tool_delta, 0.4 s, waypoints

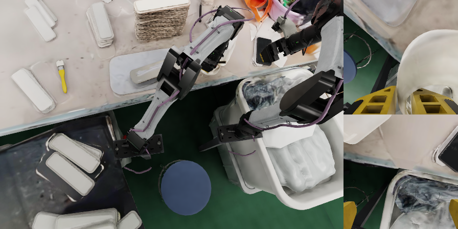R 440 540 432, -16 94 29, 88 0 48, 93. L 200 639 418, -3 100 -3, 49 4 87, 14. Camera 769, 7 95 30, 100 -8 0

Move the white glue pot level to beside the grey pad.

R500500500500500500501 L528488467483499493486
